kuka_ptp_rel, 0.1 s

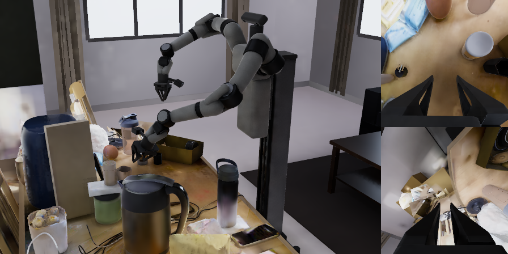R joints -64 92 -74 -104 -28 -40 -52, 306 -384 212, 0 1 -100, 66 75 1, 21. L joints -46 20 -63 -71 19 31 -25, 538 10 66, 30 -41 -86, -93 -34 -17, 51. Camera 913 1703 845, -32 -88 -34, -94 34 0

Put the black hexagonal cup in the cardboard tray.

R: GRIP(21.1)
L: PTP_REL {A1 -1.74, A2 -0.51, A3 -2.09, A4 -0.57, A5 -1.28, A6 0.58, A7 -2.71}
L: GRIP(52.5)
